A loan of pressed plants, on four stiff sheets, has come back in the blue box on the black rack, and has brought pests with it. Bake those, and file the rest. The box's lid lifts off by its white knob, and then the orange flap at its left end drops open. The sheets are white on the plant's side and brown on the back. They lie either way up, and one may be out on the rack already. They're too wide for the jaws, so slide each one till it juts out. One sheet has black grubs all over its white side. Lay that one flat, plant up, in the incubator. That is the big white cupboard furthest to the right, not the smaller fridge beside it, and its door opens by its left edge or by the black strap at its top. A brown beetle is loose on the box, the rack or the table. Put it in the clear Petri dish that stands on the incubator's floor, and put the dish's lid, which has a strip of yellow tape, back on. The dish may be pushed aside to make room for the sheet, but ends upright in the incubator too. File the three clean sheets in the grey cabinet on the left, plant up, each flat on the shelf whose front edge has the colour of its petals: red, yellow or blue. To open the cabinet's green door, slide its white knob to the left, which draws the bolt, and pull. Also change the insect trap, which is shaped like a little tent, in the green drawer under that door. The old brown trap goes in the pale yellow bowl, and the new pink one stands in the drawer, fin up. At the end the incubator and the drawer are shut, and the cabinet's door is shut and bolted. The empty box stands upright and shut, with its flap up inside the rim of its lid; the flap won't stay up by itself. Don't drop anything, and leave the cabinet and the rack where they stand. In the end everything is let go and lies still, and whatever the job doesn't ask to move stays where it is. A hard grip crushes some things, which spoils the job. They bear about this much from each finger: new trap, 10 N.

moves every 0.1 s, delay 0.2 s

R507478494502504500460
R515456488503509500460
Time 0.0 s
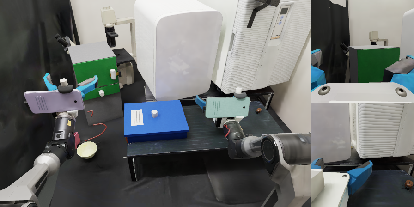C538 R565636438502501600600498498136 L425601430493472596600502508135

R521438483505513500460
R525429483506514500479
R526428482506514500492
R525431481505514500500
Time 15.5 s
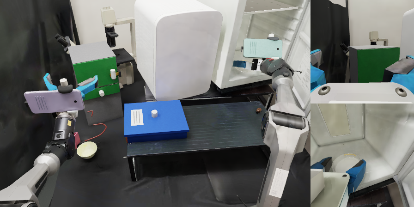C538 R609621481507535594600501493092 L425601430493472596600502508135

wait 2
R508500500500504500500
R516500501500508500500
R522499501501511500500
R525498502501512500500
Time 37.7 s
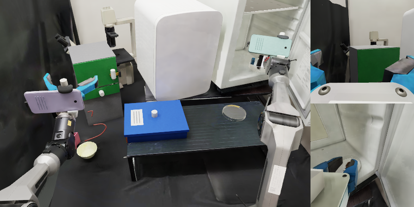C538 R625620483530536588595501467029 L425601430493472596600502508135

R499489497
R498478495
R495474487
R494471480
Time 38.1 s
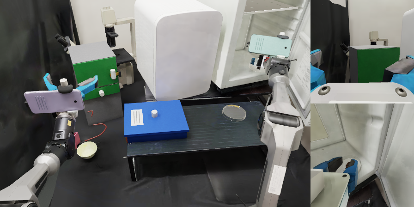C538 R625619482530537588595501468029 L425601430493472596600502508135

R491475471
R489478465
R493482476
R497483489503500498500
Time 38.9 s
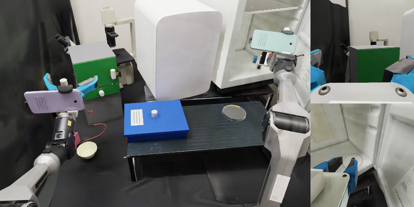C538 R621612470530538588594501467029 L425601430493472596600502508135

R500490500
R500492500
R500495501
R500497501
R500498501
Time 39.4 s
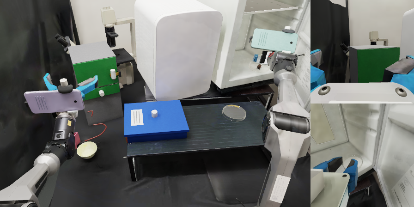C538 R621610470530536588594501467029 L425601430493472596600502508135

hold
hold
hold
hold
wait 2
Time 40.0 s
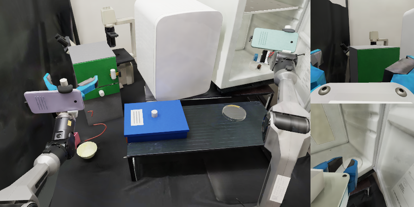C538 R621609470530536588594501467029 L425601430493472596600502508135

hold
R493502480500500500540
R487503460500500500540
R482503446499500500540
R480499442500500501540
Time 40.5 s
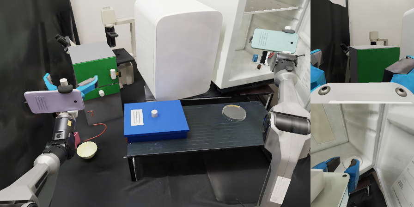C538 R619611465531537588594500467063 L425601430493472596600502508135

R477504445499499501535
R474511448498498502518
R469523454495496503505
R464532459492494503500
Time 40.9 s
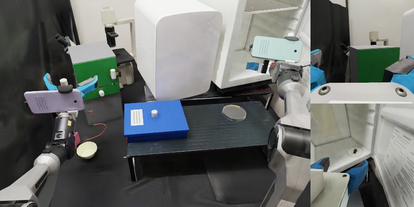C538 R613610446530537588595499468111 L425601430493472596600502508135

R460537462490493504500
R458541462489493504500
R458543460488493505500
R458544460488493505500
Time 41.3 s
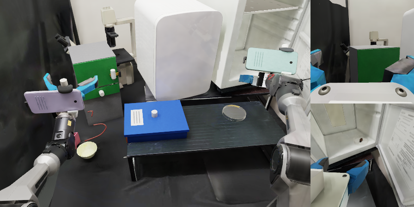C538 R601618433524544587597498475111 L425601430493472596600502508135

R458544459487493504500
R458544459487493504500
R472532471491495504500
R487521483494498503500
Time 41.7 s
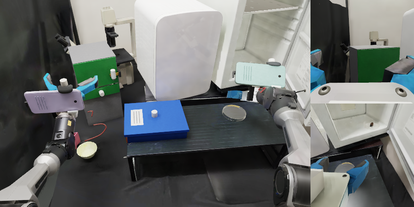C538 R587629421515554583599499483111 L425601430493472596600502508135

R496512492496500502500
R497509495497500502500
R497508495498500502500
R497508495
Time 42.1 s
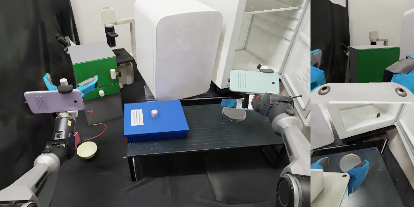C538 R584632418512557581599499485111 L425601430493472596600502508135

R498507496
R498505497
R499503498
hold
hold
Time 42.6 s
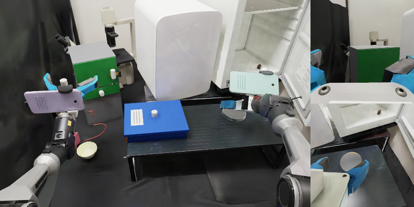C538 R583634417512558580599500486111 L425601430493472596600502508135

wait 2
R502510507
R503519514
R503524519
R504524521
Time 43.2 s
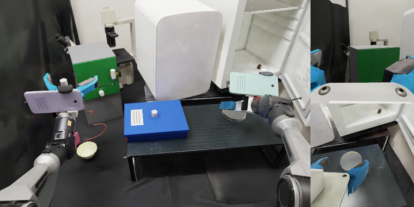C538 R583636417511559580599501486111 L425601430493472596600502508135

R503518518
R502513515
R501507511
R500504507
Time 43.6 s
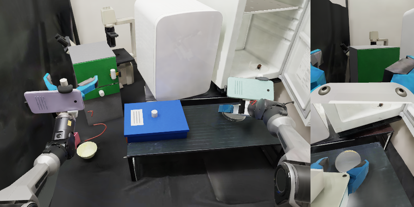C538 R584643422511559580599501485111 L425601430493472596600502508135

R500502505
R500501504
R499502504
R500502504
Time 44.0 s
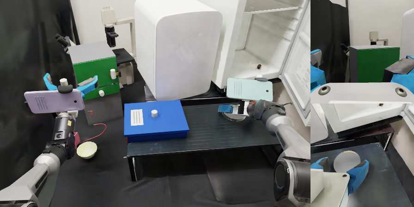C538 R584644423511559580599501485111 L425601430493472596600502508135

R500501503
hold
hold
hold
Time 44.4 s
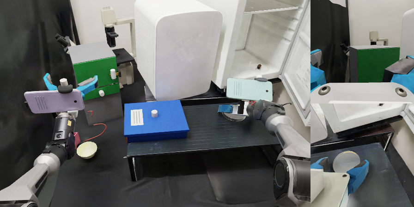C538 R584644424512559580599501485111 L425601430493472596600502508135

R500500500500500500495
R500500500500500500495
R500500500500500500495
R500500500500500500495
R500500500500500500495
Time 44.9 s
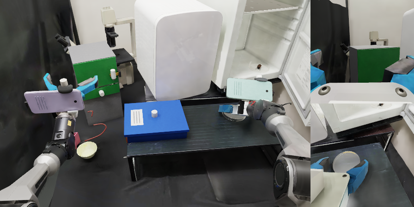C538 R584644424512559580599501485106 L425601430493472596600502508135

R500500500500500500495
R500500500500500500495
R500500500500500500495
R500500500500500500495
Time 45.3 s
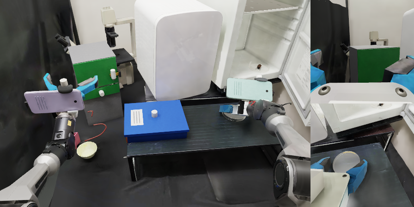C538 R584644424512559580599501485099 L425601430493472596600502508135

R500500500500500500495
R500500500500500500495
R500500500500500500495
R500500500500500500495
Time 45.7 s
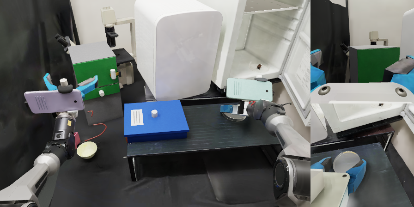C538 R584644424512559580599501485092 L425601430493472596600502508135

R500500500500500500495
R500500500500500500495
R500500500500500500495
R500500500500500500495
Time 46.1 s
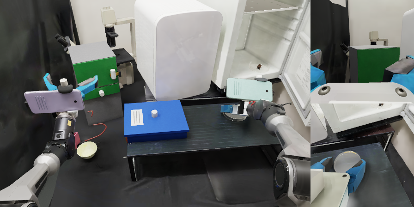C538 R584644424512559580599501485088 L425601430493472596600502508135

R500500500500500500507
hold
hold
hold
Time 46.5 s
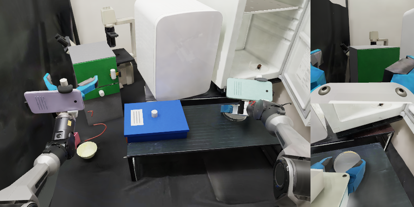C538 R584644424512559580599501485088 L425601430493472596600502508135

R500487500
R499475500
R503464502501501500500
R507460503502502499500
R521457511506504498500
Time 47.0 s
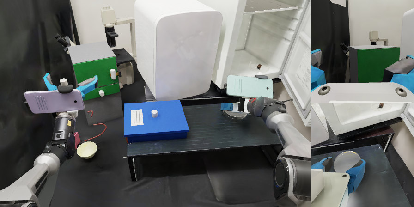C538 R584639425511558580599501485088 L425601430493472596600502508135

R534457519509507497500
R545457525511509497500
R548456529512509497500
R548455531513509497500
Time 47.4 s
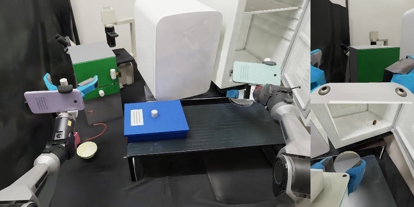C538 R592626430517552584598500480088 L425601430493472596600502508135

R547453532514509496500
R541460536512507497500
R537467539510506498500
R530479543507504498500
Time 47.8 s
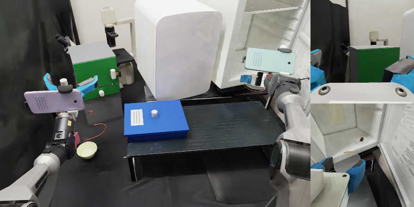C538 R607614442527540588596501471088 L425601430493472596600502508135

R525487545504503499500
R522492547502502499500
R521493547
R518496545
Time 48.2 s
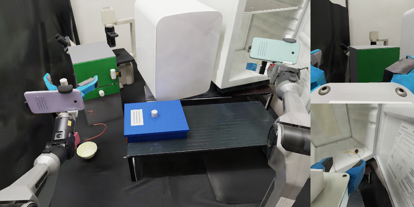C538 R616611458530535589595501468088 L425601430493472596600502508135

R517499543
R513505530
R508511518
R505511506
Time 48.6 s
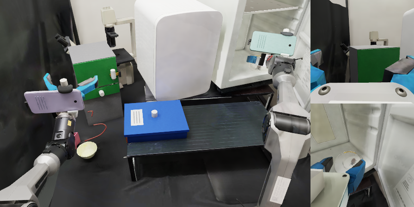C538 R621613473530535589595501468088 L425601430493472596600502508135

R503507502
R503500500
R502497499
R502497501
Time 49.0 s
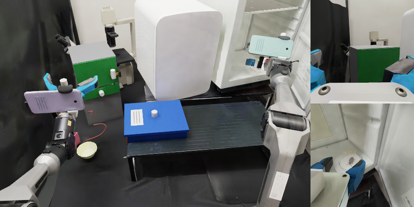C538 R622618475530535589595501467088 L425601430493472596600502508135

R503496504
R504496506
R504496507
R504496507
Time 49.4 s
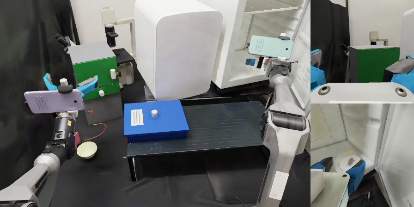C538 R623618477530534589595501467088 L425601430493472596600502508135

R504497507
R503498503
R502499500
R502499498
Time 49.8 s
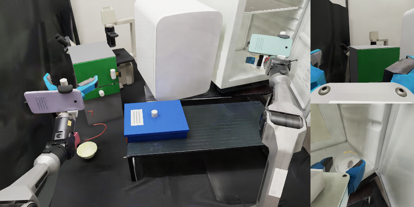C538 R624617480530534589595501468088 L425601430493472596600502508135

R502499498
R502499498
R502499498
R501499498
R501499498
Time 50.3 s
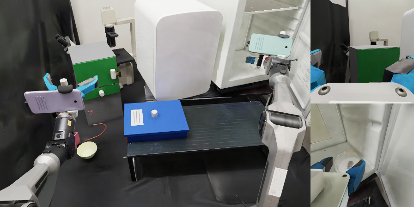C538 R624617480530535589595501467088 L425601430493472596600502508135

R501498499
hold
hold
hold
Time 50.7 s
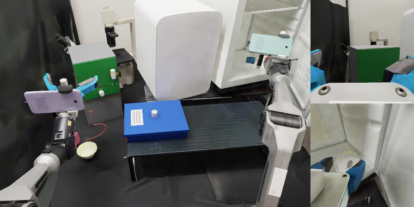C538 R624617480531535589594501467088 L425601430493472596600502508135

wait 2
R500501500501500500509
R501504500
R501507501
R501509501
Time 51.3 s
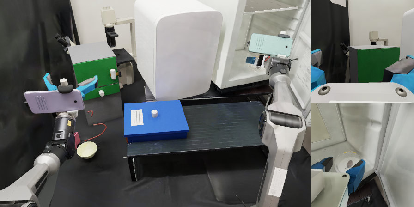C538 R624617480531535589594501467088 L425601430493472596600502508135

R501509501
R500509500
R500506500
R501503501
